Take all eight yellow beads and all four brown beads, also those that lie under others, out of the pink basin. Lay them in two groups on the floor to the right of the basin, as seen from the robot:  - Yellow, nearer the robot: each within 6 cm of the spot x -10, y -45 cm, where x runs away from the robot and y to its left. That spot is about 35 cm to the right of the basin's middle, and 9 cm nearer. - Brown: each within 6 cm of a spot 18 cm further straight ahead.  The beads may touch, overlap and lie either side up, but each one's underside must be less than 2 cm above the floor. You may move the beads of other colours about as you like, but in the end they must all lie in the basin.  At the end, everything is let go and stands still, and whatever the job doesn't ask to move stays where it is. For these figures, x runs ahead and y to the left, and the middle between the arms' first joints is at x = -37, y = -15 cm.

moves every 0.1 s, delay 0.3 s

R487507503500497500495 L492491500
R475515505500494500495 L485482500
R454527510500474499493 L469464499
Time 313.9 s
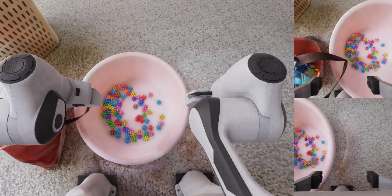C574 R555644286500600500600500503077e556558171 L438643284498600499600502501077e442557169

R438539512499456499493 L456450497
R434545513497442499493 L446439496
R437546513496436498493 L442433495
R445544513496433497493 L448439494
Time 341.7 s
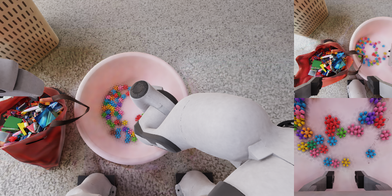C574 R513700287528595488525504597036e544558237 L410611284498600500600502501077e442558168

R501498500
R501498498
R500498497
R501498497
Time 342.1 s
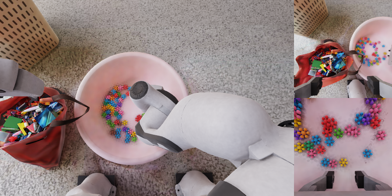C574 R513700289528596492525501597036e544558237 L410611284498600500600502501077e442558168

R501498497
R502498498
R502498498
R502498499
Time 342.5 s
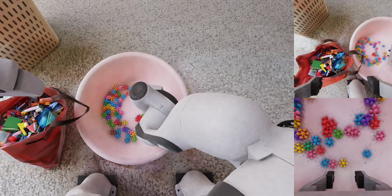C574 R513700288528596492525501597036e544558236 L410611284498600500600502501077e442558168

hold
hold
hold
hold
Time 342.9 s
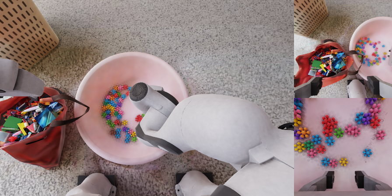C574 R513699288529596493525500597036e544558236 L410611284498600500600502501077e442558168

hold
R501511501498500496496
R502521501497500491500
R506532500495500488500
R507542500494501486507
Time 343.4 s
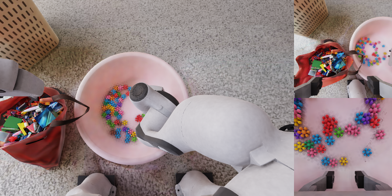C574 R513699288529595493525499597035e544558236 L410611284498600500600502501077e442558168

R505543502494502490500
R505541504495502494500
R503534505496501497500
R503527506497501498500
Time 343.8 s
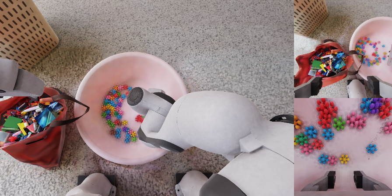C574 R517704286539592493523497597033e542560240 L410611284498600500600502501077e442558168

R500521506
R499518505
R497516505
R497515505
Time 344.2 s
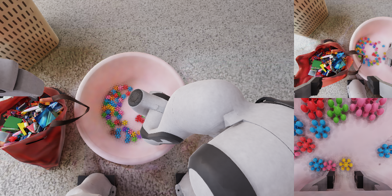C574 R519712286542590490524499597034e541565248 L410611284498600500600502501077e442558168

R496513505
R496512505
R495512505
R495511505
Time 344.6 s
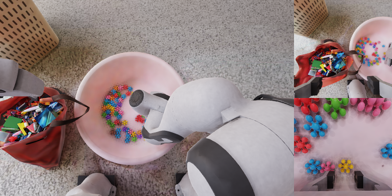C574 R520713286542590490524499597034e541566249 L410611284498600500600502501077e442558168

R495511505
R496511505
R497510503
R500509500
R501509498
R502508497
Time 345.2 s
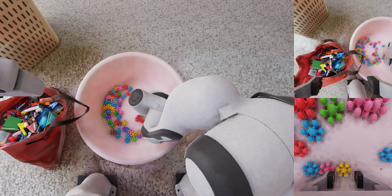C574 R519714287542590491524499597034e540566250 L410611284498600500600502501077e442558168

R502508497
R502508497
R502508497
R502508497
R502508497
R502508497
R502508497
R501507497498501499506
R501506496498501499506
R501506496498501499516
R501506494498501499513
R501506493498501499523
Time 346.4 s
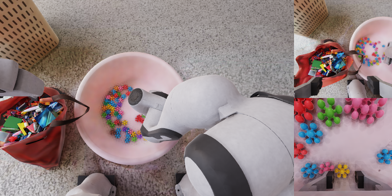C574 R519714288542591491524499597037e540567251 L410611284498600500600502501077e442558168

R501506493498501499515
R501505493498500499520
R501505493498500499510
R497496494498500499507
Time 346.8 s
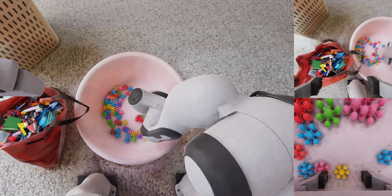C574 R518715288541591491524499597063e540567251 L410611284498600500600502501077e442558168

R493487494
R489477497
R486468500
R487464503498500499495
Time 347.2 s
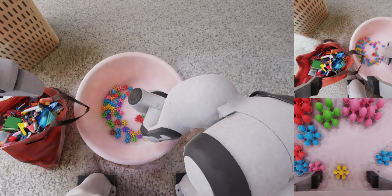C574 R518714288542591491524499597077e540567251 L410611284498600500600502501077e442558168

R491462505499499500495
R496469503499499500493
R500476500499499500493
R502481498498499500493
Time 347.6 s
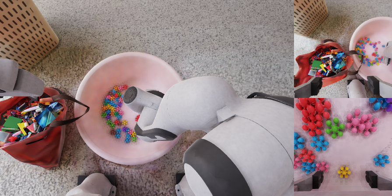C574 R514711288542590489525500597071e539566250 L410611284498600500600502501077e442558168

R502484497498500500493
R502485496498500500493
R502485497498499500493
R502486498
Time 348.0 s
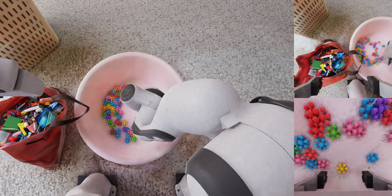C574 R513708289542590490525499597055e539564247 L410611284498600500600502501077e442558168

R502489498500499500493
R503493497
R503498496
R503501497
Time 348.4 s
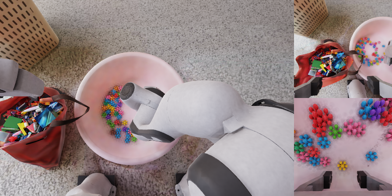C574 R513705289542590489525500597045e540563245 L410611284498600500600502501077e442558168

R502503498
R500503500
R499503502
R499502502
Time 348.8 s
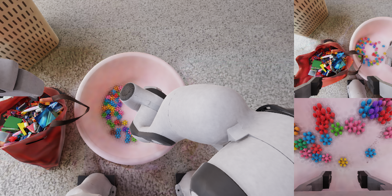C574 R513703288543590489525500597046e540562243 L410611284498600500600502501077e442558168

R499502502
R498502502
R498502502
R498502501
R498502501
R499502501
R499502501
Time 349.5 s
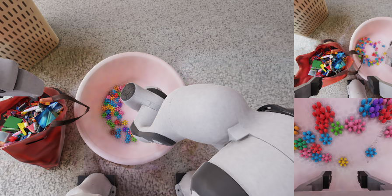C574 R514704288543590489525500597046e540562243 L410611284498600500600502501077e442558168

R500502501
R503510499499500500495
R507518498499500500495
R511526497499500500494
R515532497
R515530497
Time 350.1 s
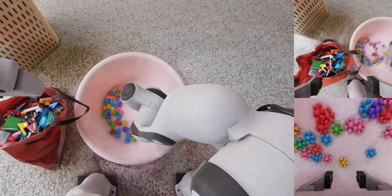C574 R513704288542590489525500597039e540562244 L410611284498600500600502501077e442558168

R513526497501501499505
R509519498
R506513499503500498500
R505508501503500498500
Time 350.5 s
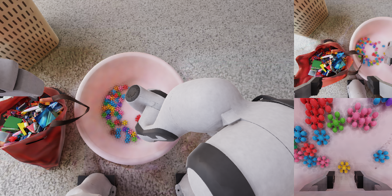C574 R517711287541590487524503597034e540565249 L410611284498600500600502501077e442558168

R504506502503500498500
R503504502503500498500
R503504502503500498500
R502503502503501498500
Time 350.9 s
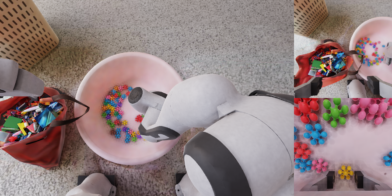C574 R518715286541590486525504597034e540567252 L410611284498600500600502501077e442558168

R502503502503501498500
R502503502503501498500
R502503502503500498500
R501503501
R500503501
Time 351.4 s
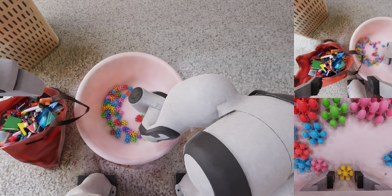C574 R518715286541590486525503597034e540568252 L410611284498600500600502501077e442558168

R499501500
hold
hold
hold
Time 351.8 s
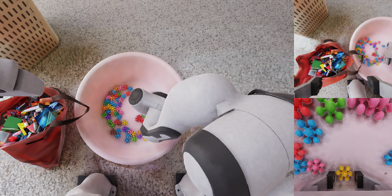C574 R519716287542590488525501597034e540568252 L410611284498600500600502501077e442558168

hold
hold
hold
hold
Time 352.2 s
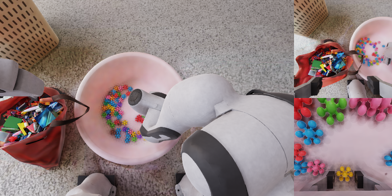C574 R519716286543590489525501597034e539568252 L410611284498600500600502501077e442558168

hold
R501500501500500500495
R501500501500500500495
R501500500500500500493
R501500500500500500493
R500495500500500500495
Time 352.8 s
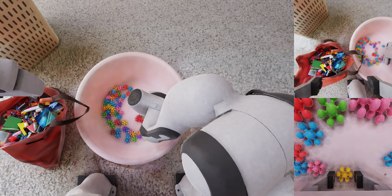C574 R519716287543590489525500597030e539568252 L410611284498600500600502501077e442558168

R499490500500500500493
R493477502500500500495
R486464504500500499495
R491443502502501503506
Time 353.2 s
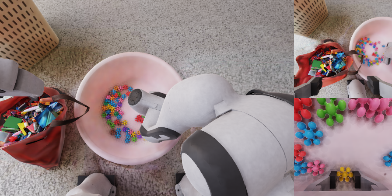C574 R519716287542590489525500597027e539568252 L410611284498600500600502501077e442558168

R498426500504501508500
R515416495507501516500
R532412488508501521500
R543413482509502526500
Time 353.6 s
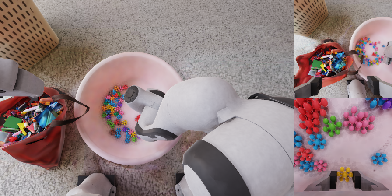C574 R514709289541591490526499597027e540564246 L410611284498600500600502501077e442558168

R548416479510502527500
R542430479510501522500
R534443480509501518500
R518466480505500511500
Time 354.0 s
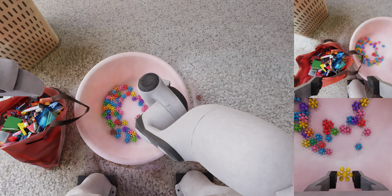C574 R518686291519598492529502596027e546554222 L410611284498600500600502501077e442558168

R506484482501499507500
R499496485500499504500
R497501487499499503500
R498502489498499503500
